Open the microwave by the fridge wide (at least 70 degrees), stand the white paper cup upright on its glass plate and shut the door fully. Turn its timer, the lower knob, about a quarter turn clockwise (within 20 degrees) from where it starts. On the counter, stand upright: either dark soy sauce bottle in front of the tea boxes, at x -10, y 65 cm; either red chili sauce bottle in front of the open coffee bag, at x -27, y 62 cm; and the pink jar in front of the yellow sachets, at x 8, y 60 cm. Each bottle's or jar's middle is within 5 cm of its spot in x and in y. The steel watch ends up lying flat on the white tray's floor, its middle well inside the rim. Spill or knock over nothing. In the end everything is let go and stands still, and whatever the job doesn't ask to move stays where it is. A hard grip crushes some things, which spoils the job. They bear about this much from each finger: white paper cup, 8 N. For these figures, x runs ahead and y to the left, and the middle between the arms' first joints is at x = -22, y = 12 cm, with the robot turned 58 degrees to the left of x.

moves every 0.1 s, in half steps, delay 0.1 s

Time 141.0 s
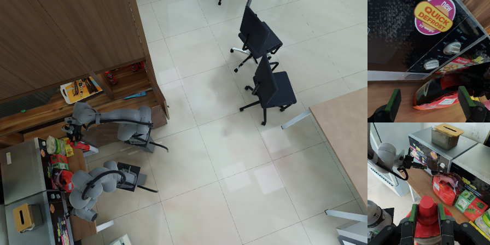C573 R278903327472549418405498532036e416881374 L239986216411535529499434575091e333865254

R457522438493482498490
R466512448492486496490
R466518448492488496490
R466522448492490496490
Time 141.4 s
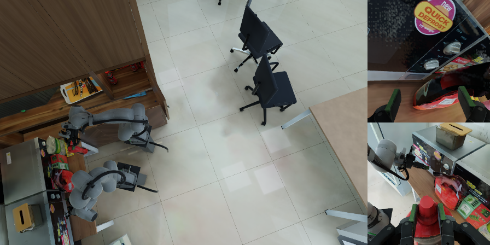C573 R271910319478549416403498525036e406874375 L239986216411535529499434575091e333865254

R465530442493490498490
R473520450495490497490
R473526450495492497490
R471530450493496498490
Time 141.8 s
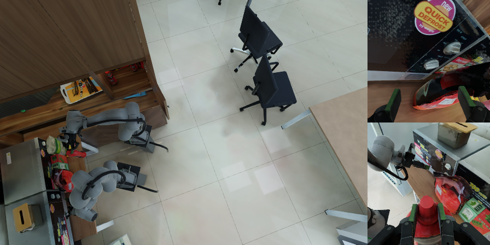C573 R266919312481549415402499521036e397870376 L239986216411535529499434575091e333865254

R470536447493496498490
R480526456493496498490
R479530454495496497490
R476532451493498498490
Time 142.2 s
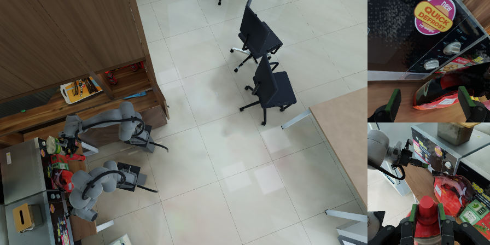C573 R261928306481549415402499521036e388866375 L239986216411535529499434575091e333865254

R472538446493498498490
R479526454493498498490
R476530453493496498490
R473530450493496498490
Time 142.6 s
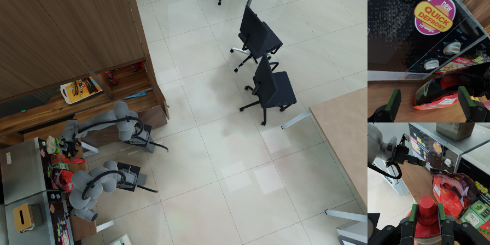C573 R257938300481549415402499521036e379864374 L239986216411535529499434575091e333865254

R470536445494498500490
R476524451494498500490
R475528449494496500490
R474532445494496500490
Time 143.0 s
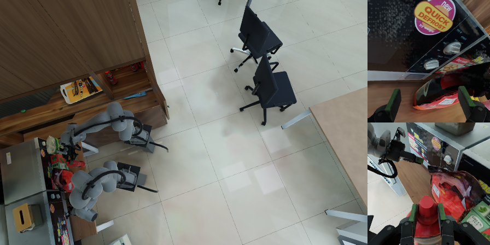C573 R254946294481550415402499521036e371863373 L239986216411535529499434575091e333865254

R469538443494498500490
R475526449493498498490
R475528447493496498490
R474530445492496501490
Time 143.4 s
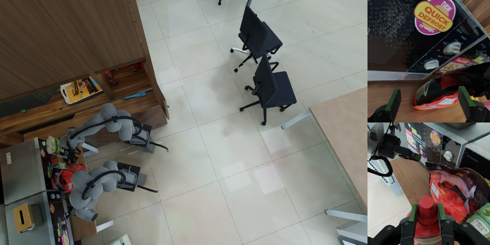C573 R250957287482550415402500521036e358864371 L239986216411535529499434575091e333865254

R470536440492498501490
R475524447494498500490
R477532447494498500490
R475534447494498500490
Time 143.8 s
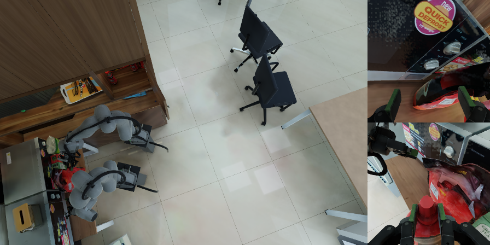C573 R246966281482550415402500521036e347866368 L239986216411535529499434575091e333865254

R474540445492498502490
R478528452492496502490
R480526458492496502490
R482518464494496502490
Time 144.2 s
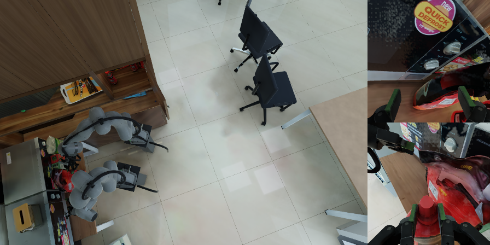C573 R244976276482550415402500521036e337869366 L239986216411535529499434575091e333865254

R484512469494498502490
R488504470492498502490
R492492475492498502490
R497488478492496502490
